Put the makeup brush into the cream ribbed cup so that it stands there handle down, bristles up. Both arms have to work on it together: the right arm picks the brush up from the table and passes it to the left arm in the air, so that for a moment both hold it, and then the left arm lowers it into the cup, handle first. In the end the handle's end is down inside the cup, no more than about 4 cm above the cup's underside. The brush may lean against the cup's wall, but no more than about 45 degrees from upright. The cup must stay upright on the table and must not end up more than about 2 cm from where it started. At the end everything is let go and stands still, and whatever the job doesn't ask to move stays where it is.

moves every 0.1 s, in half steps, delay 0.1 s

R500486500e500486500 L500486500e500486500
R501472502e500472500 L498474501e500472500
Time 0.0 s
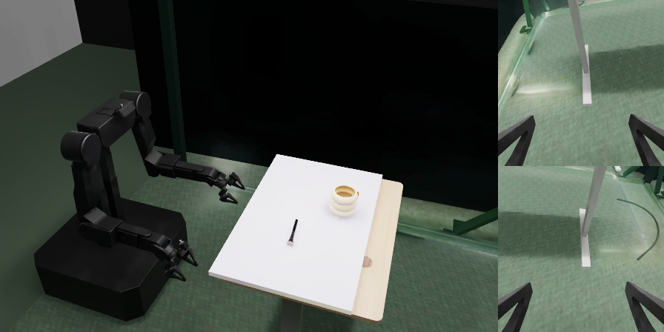C534 R440869594575555462463487408099e329842631 L490867720581554479466515407099e382842767

R501458502e500458500 L498462501e501458502
R501446502e501448502 L500450500e501448502
R500438500e500440500 L500442500e500438500
R501430502e500432500 L498434501e501432502
R501424502e500424500 L500426500e500424500
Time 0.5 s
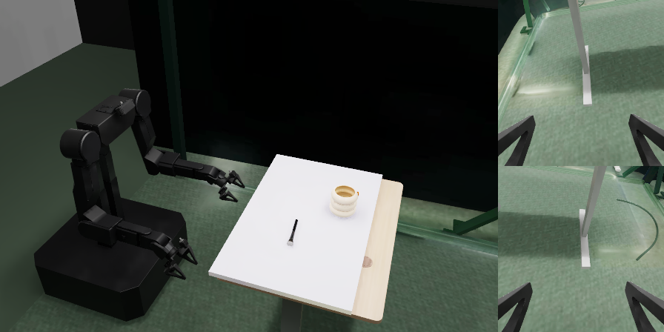C534 R440866594574556462463487408099e329839631 L490864720581554479466515407099e382839767

R504414499e501416502 L499420498e500416500
R504414500e501408504 L500420500e498408501
R503416503e502402506 L500420500e498400501
R503416503e500394506 L503420501e497392499
R504416505e502386510 L502420499e497384497
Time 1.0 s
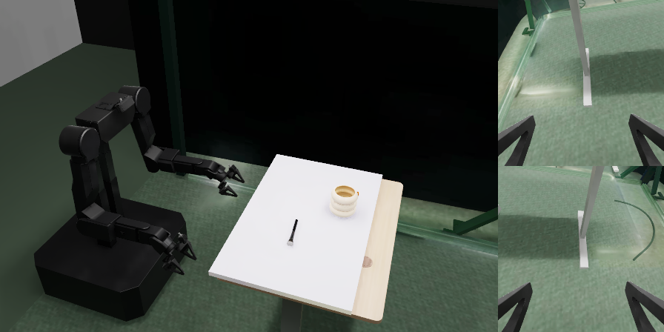C534 R439858593573556462462487408099e328835630 L489856720581555479467514407099e382835767

R505416507e502380512 L502420499e496378495
R507414506e503372514 L504418499e495370493
R506426504e504378516 L504430499e495376491
R506440504e504384518 L504444499e494384489
R506436504e505378519 L504440499e493376488
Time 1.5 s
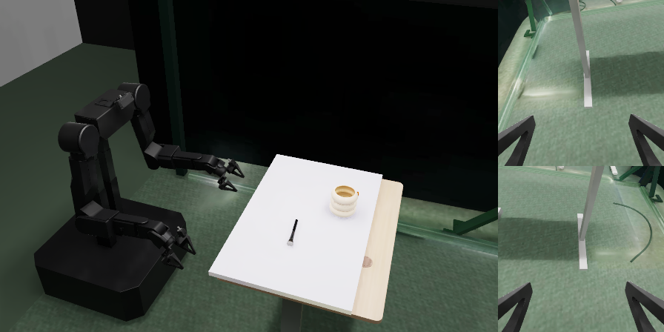C534 R439851593574556462462487408099e328831628 L489848720581554479467514407099e383831768

R504446505e505384519 L502448499e493382488
R506436504e505376519 L503440501e493374488
R504442505e505382519 L503446501e493380488
R506434504e505374519 L503438501e493372488
R506440504e505380519 L503444501e493378488
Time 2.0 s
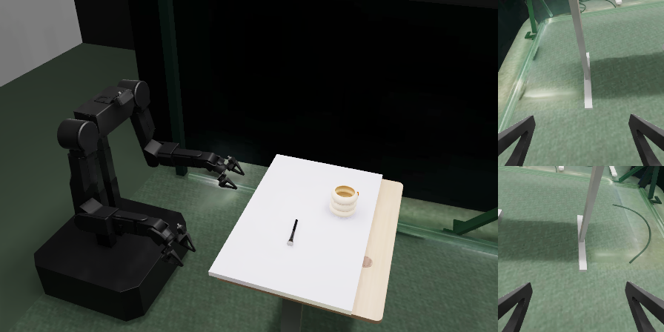C534 R439847593574556462462487408099e328827628 L489845720581554479467514407099e383828768

R506444504e505386519 L504448500e493384488
R506438504e505378519 L503442501e493376488
R503444503e505384519 L503448501e493382488
R506436504e505376519 L503440501e493374488
R503442503e505382519 L503446501e493380488
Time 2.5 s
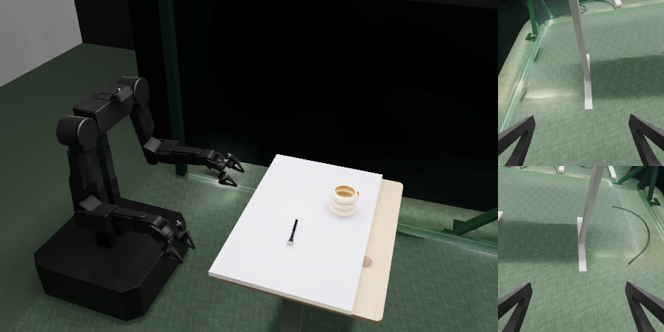C534 R439843593574556462463487408099e328824628 L489841720581554479467514407099e383824768

R506434504e505374519 L503438501e493372488
R505440502e505380519 L503444501e493378488
R506444504e505386519 L504450500e493384488
R505438502e505378519 L503442501e493376488
R503444503e505384519 L503448501e493382488
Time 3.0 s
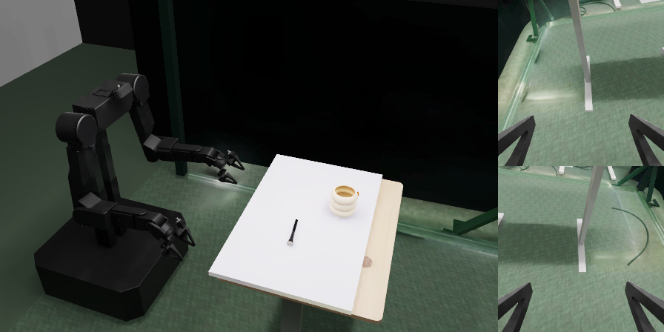C534 R439839593574555462463487408099e328820628 L489837720582554479467514407099e383820768

R503436503e505376519 L503440501e493374488
R503442503e505382519 L503446501e493380488
R505434502e505374519 L503438501e493372488
R505440502e505380519 L503444501e493378488
R505446502e505386519 L504450500e493384488
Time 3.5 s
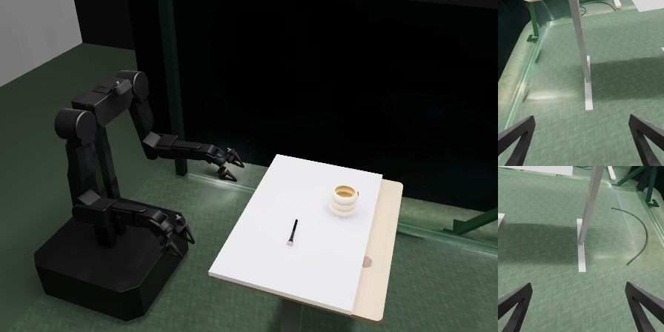C534 R439836593574556462463487408099e328816628 L489833720581554479467514407099e383816768

R505438502e505378519 L503442501e493376488
R503444503e505384519 L503450501e493382488
R505434502e505376519 L503440501e493374488
R503442503e505382519 L503446501e493380488
R505434502e505374519 L503438501e493372488
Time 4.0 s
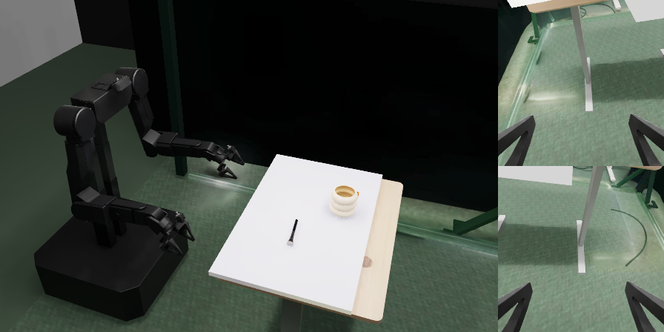C534 R439832593574556462463487408099e328812628 L489829720581554479467514407099e383813768

R505440502e505380519 L503444501e493378488
R506446504e505386519 L504450500e493384488
R505438502e505378519 L503442501e493376488
R503444503e505384519 L503450501e493382488
R504436505e505376519 L503440501e493374488
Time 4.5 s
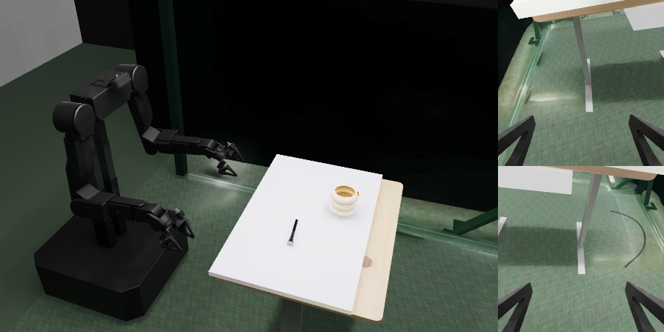C534 R439828593574555462463487408099e328809628 L489826720582554479467514407099e383809768

R503442503e505382519 L503446501e493380488
R506434504e505374519 L503438501e493372488
R505440502e505380519 L503444501e493378488
R506446504e505386519 L504450500e493384488
R505448502e505388519 L503454501e493386488
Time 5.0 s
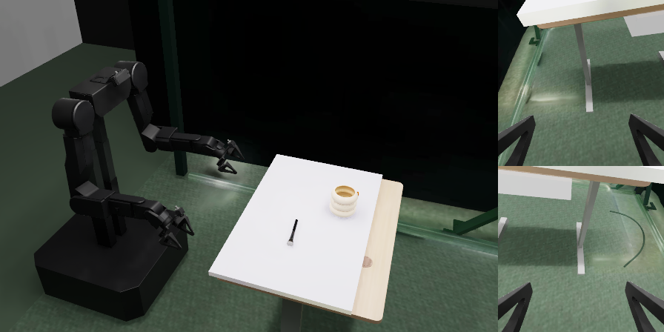C534 R439824593574556462463487408099e328805628 L489822720581554479467514407099e383805768

R503456503e505394519 L503460501e493392488
R503462503e505400519 L501466502e493398488
R501468504e504406518 L501468502e493404488
R502470506e504412518 L500466500e493410488
R502468506e504418518 L500466500e494416489
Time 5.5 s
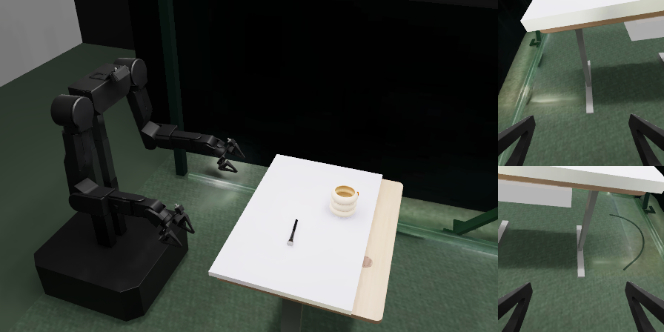C534 R440822593575554462463487408099e328801629 L490821720582554479467514407099e383801768

R500470506e504424518 L500466500e494422489
R500468504e503430514 L500468500e494428489
R498468501e502434510 L499468498e494434489
R499468498e501440508 L497468497e495440491
R499466498e503444507 L497468499e495446491
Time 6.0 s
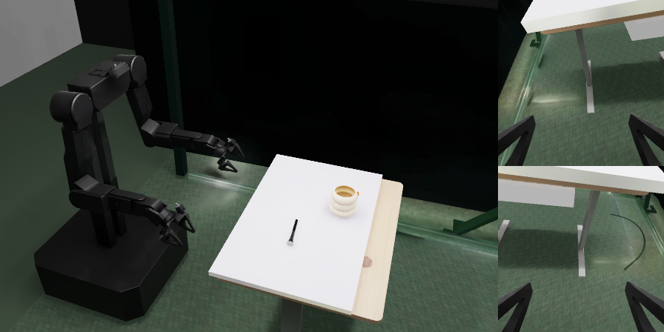C534 R440822594575555462463487408099e328798630 L490820720582554479466515407099e382798768

R497468499e500450506 L498468501e496450495
R500466500e499456503 L499468503e497456497
R500468500e501462502 L500468500e499462498
R501470502e501468502 L500470500e499468498
R501476502e501474502 L500476500e499474498
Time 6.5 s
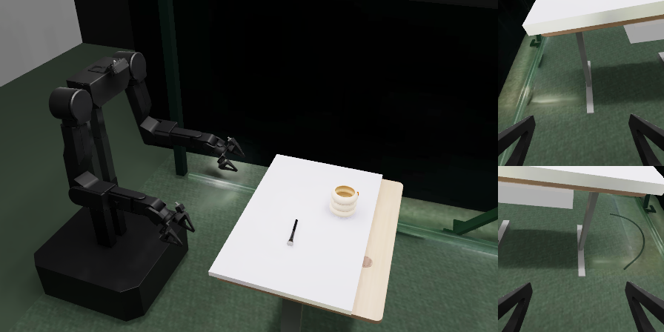C534 R440820594574555462463487408099e329794630 L490819720581554479466515407099e382794767

R502482499e501480502 L500482500e499480498
R503488501 L502488499
R503492501 L502494499
R502496499
R503496501
R502494499
R501496502
hold
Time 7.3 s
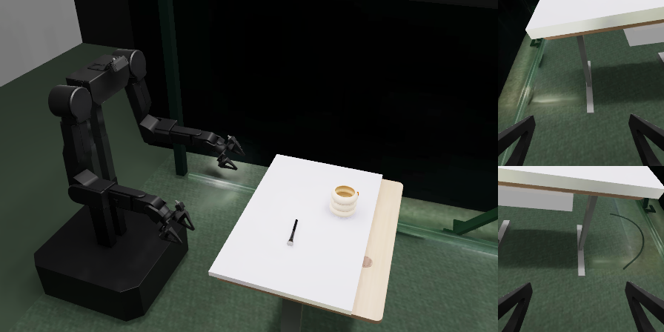C534 R440819594574555462463487408099e329792630 L490817720581554479466515407099e382792767

hold
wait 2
R498472501498492505500 L497466499499512503500
R497446503497484510500 L494432496498524505500
R499406498492476507460 L503388501497530499460
R503390497490470508460 L507370508499534498460
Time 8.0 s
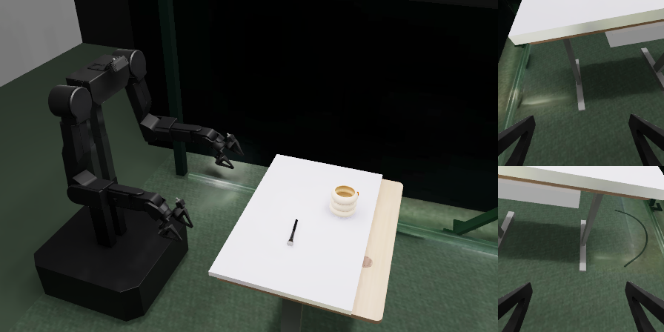C534 R438815596572561468471485405092e328791627 L487811717574559468454510412092e384791770

R512382504489468506470 L512360491499538498460
R518382508491468505491 L512358481499538496480
R517390517492468507500 L510368470497538499500
R518394514490470508500 L508378465498536501500
R522398519490468508500 L508382454498538501500
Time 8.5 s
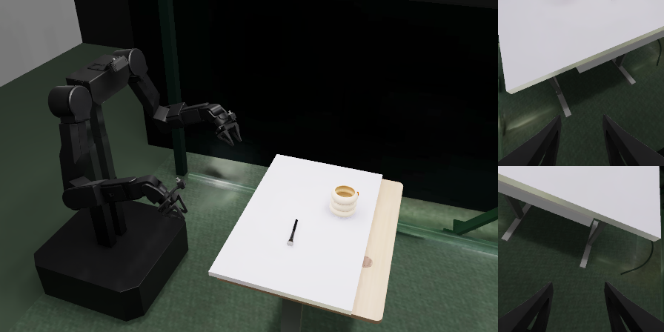C534 R439792597571569485499480402054e331784612 L486783711556561443427504432044e400783779

R524400519491468510500 L504388443498540501500
R522412519491472510500 L507406444501534502500
R523420517492474507500 L509422445501530504500
R513456517495484504500e526460456 L506460470501518504500e554452507
R506482500496496500500e504474471 L508490493e525470521
